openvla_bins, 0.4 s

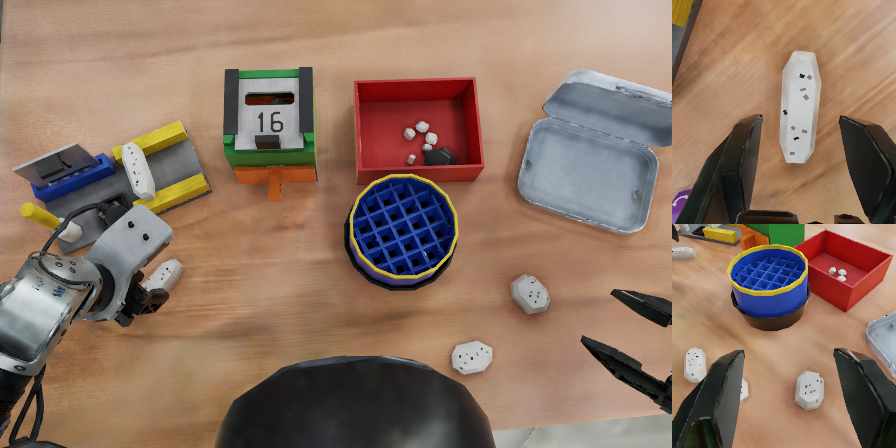R 251 89 527, -72 -44 53, 64 -72 28, 49. L -218 70 660, 19 7 98, 78 60 -20, 45. Camera 689, 0 -25 -97

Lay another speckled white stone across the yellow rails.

128 128 128 128 128 128 157 129 130 141 128 128 128 139
